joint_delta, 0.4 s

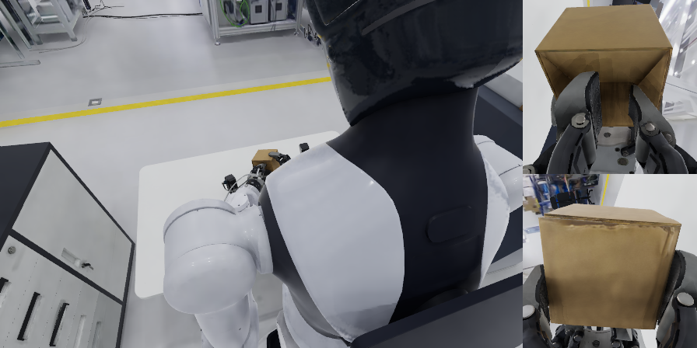R joints -86 -80 69 -97 4 15 16, 469 -22 165, 76 58 -30, -26 -15 -95, 88. L joints 92 -90 -74 -97 -6 12 -19, 451 14 168, 79 -58 -20, 31 9 95, 24. Camera -165 216 888, 62 -19 -76, -30 -96 0

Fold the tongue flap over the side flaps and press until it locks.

R499500502499501500499489 L527521483472485500484546
